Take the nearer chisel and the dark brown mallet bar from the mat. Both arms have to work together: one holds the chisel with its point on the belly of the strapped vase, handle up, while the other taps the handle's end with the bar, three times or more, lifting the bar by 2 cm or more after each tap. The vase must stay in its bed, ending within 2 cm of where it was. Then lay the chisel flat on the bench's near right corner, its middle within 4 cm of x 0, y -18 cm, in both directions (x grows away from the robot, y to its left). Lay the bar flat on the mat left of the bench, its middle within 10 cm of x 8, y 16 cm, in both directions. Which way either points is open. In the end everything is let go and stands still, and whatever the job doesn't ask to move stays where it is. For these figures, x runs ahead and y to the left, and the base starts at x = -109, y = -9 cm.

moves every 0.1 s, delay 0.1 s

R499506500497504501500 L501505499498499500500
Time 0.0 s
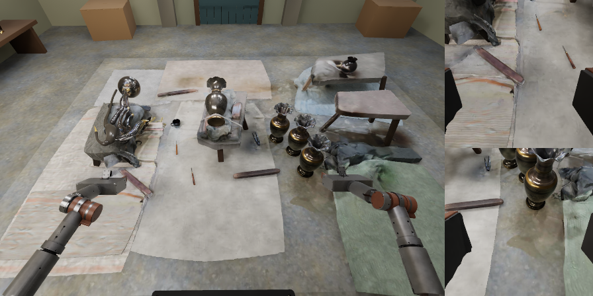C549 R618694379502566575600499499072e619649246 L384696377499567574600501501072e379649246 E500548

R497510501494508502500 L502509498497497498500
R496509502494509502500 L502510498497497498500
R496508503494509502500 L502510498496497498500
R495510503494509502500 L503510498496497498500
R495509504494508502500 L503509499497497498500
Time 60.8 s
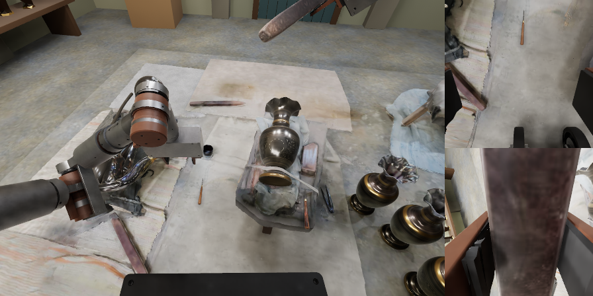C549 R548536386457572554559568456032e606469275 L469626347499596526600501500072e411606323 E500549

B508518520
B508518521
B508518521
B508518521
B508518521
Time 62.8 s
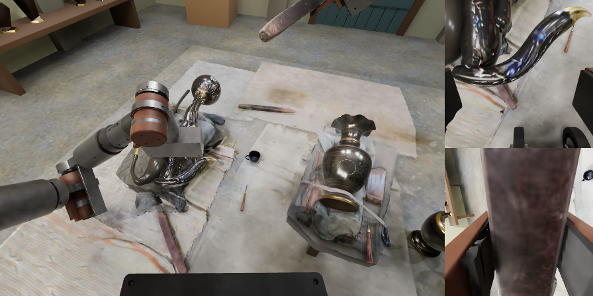C549 R548536386457572554559568456032e607469274 L469626347499596526600501500072e411606323 E500549

B502504505
hold
hold
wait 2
R500504502e499501503
R500513507498500498490e495504511
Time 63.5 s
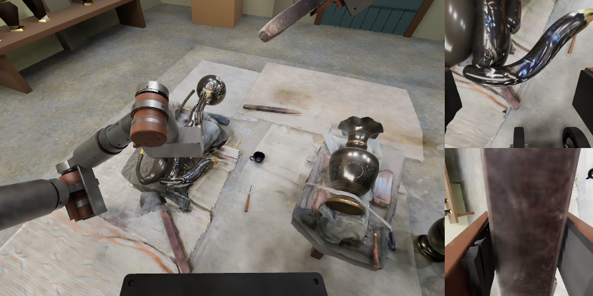C549 R548536386457572554559568456032e606470276 L469626347499596526600501500072e411606323 E500549

R499527513496500496490e491508521
R499541519496501494490e487513530
R499555522495501492490e483518537
R498568523494500491490e480525544
R497580523493500490490e478532549
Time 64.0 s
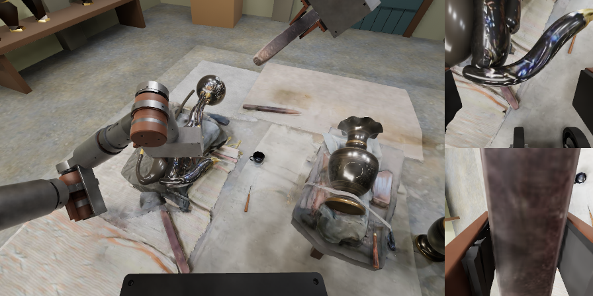C549 R547556395465580549565559451032e600477289 L469626347499596526600501500072e411606323 E500549

R497592519491499490490e476540552
R496601515491498489490e475548552
R496609509491498488490e474556551
R494616501491497489490e475564548
R494622491490496490490e476571543
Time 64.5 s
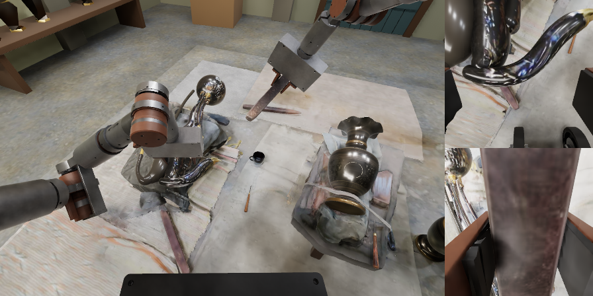C549 R546606404482591536576537446032e587501315 L469626347499596526600501500072e411606323 E500548

R495624480489495491490e477576536
R494623471490495491490e478579528
R495621461490495492490e481581520
R493617453491494494490e483581512
R494608446491494495490e486578504
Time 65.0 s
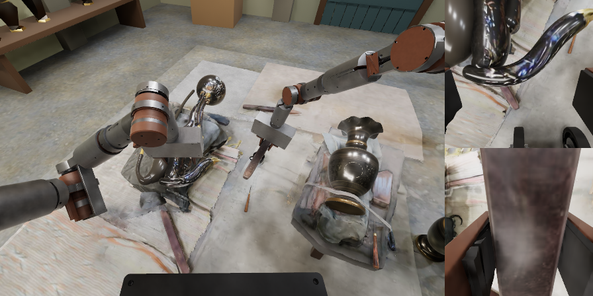C549 R543669391494598520585515449032e576540330 L469626347499596526600501500072e411606323 E500548

R494601439491494496490e487576498
R493592437491495497490e489571492
R495581437492496497490e492564488
R495568441493496498490e493555486
R496557444493496499490e495546485
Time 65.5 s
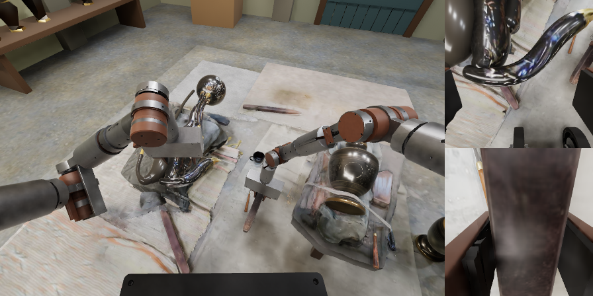C549 R540717360500600505590502456032e570576328 L469626347499596526600501500072e411606323 E500548

R497543454495497500490e496535487
R498531466497498500490e497525489
R499517480e499515494
R500506492e500506498
R500501498
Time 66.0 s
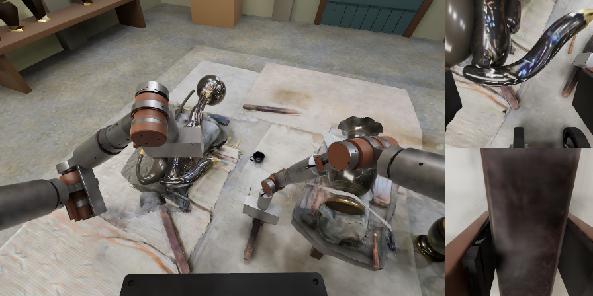C549 R539733343500600499592499460032e568591323 L468626347499596526600501500072e411606323 E500548

hold
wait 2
R500502500
R499503501
R499503500499500500490
R499503500
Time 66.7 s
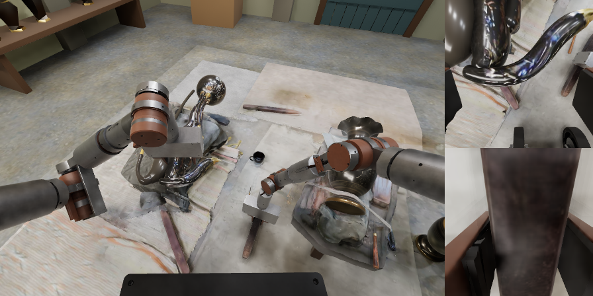C549 R538733344500600500592500460032e568591322 L468626347499596526600501500072e411606323 E500548

R500503500
R500502499
R500501500
R500502500
R500502500
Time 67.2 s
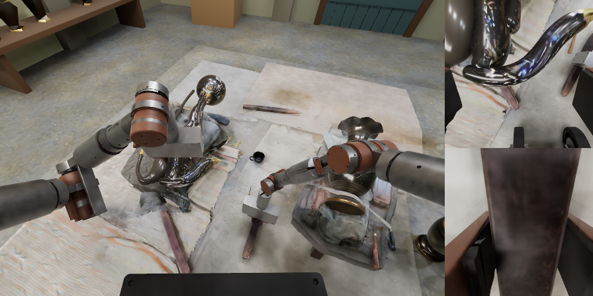C549 R538734344500600499592500460032e568593322 L468626347499596526600501500072e411606323 E500548

R500502499
hold
R500500500
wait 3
R500500500500500500521
R500500500500500500521
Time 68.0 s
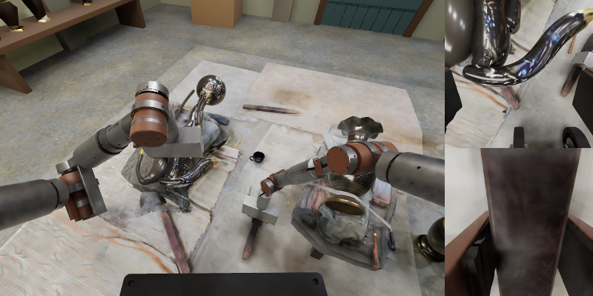C549 R538735344500600499592500460035e568592322 L469626347499596526600501500072e411606323 E500548

R500483500500500500515
R500466500
R500453502
R500445503
R499442504
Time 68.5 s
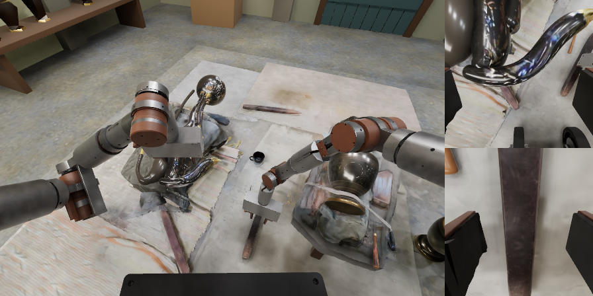C549 R538720342500600498592499460052e567578326 L468626347499596526600501500072e411606323 E500548

R499442504
R499468504
R499490505
hold
hold
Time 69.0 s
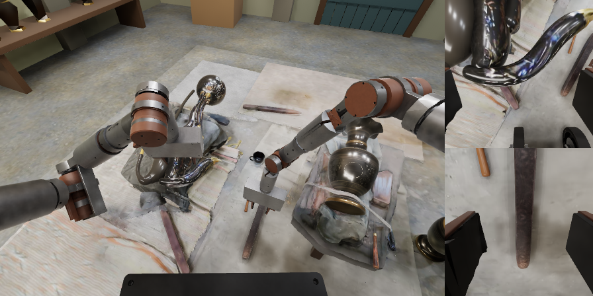C549 R537702344499600499592500460052e567558329 L468626347499596526600501500072e411606323 E500549

hold
hold
hold
hold
hold
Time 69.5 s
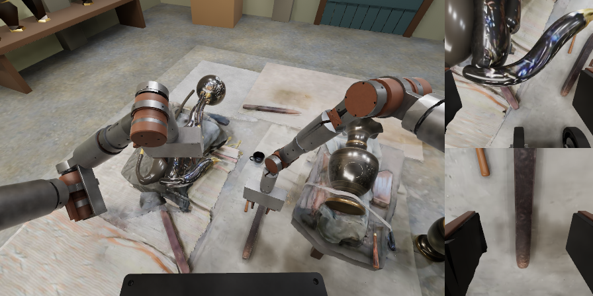C549 R537702344499600499592500460052e567558329 L468626347499596526600501500072e411606323 E500549

hold
hold
hold
hold
hold
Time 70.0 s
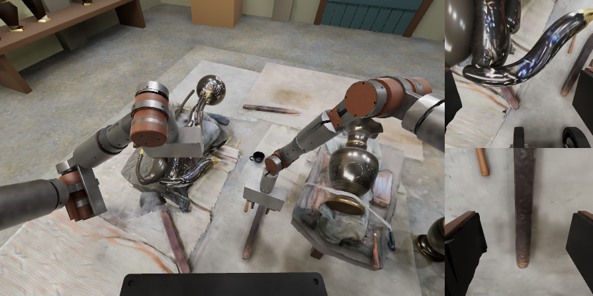C549 R537702344499600499592500460052e567558329 L468626347499596526600501500072e411606323 E500549

hold
hold
hold
hold
hold
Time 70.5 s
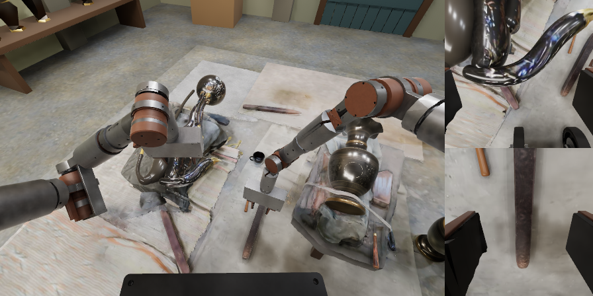C549 R537702344499600499592500460052e567558329 L468626347499596526600501500072e411606323 E500548

done
